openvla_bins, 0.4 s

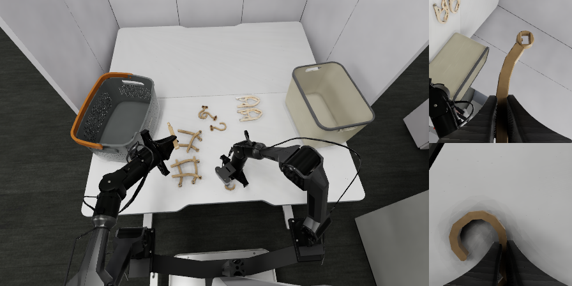R 66 157 1031, -18 62 77, -59 -69 42, 5. L -131 -9 743, 63 -58 52, -26 -79 -56, 9. Camera 993, 0 -48 -88

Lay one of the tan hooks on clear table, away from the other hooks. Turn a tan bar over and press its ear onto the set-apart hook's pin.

129 129 127 128 128 128 0 128 128 128 128 128 128 0
